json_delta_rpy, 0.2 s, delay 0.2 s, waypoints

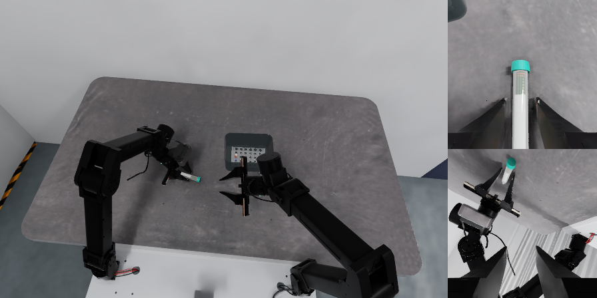R 238 -38 180, 16 83 -53, -90 -9 -43, 33. L 346 102 16, -15 -59 -80, -96 26 -2, 34. Camera -113 -47 942, 54 2 -84, 7 -100 3

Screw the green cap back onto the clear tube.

{"right": {"position": {"x": 0.3, "y": -0.3, "z": 0.1}, "rotation": {"roll": 0.6, "pitch": -0.2, "yaw": 0.2}, "grip": 0.39}, "left": {"position": {"x": -0.9, "y": 0.0, "z": 17.7}, "rotation": {"roll": -0.2, "pitch": -0.2, "yaw": 0.4}}}
